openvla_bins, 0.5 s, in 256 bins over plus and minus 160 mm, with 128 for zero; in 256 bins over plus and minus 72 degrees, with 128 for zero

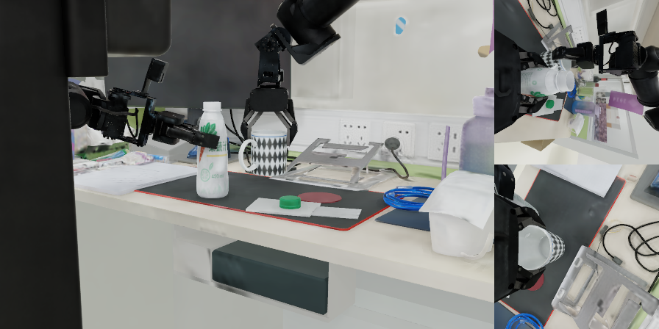R 47 -44 1185, 0 98 18, 99 2 -12, 79. L -64 -50 1107, 97 26 1, -4 18 -98, 57. Camera 267, 0 -98 -18

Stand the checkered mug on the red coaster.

158 134 96 128 67 117 89 128 128 128 128 128 128 40
